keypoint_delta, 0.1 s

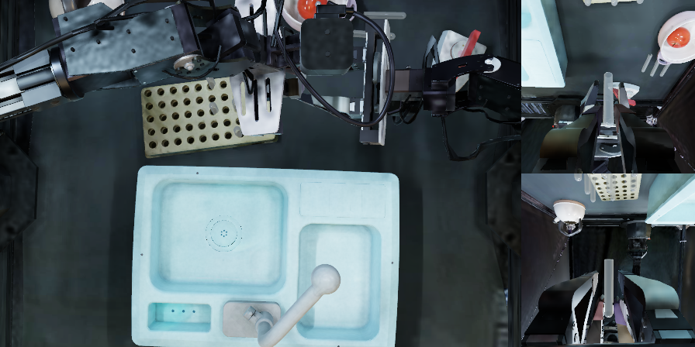R 56 659 141, -94 34 5, -5 1 -100, 24. L 44 619 140, 52 85 3, -5 0 100, 8. Camera 875, 0 100 4, 100 0 0

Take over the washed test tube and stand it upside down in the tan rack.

R500500499500500502500499493 L500501499498502491498501508
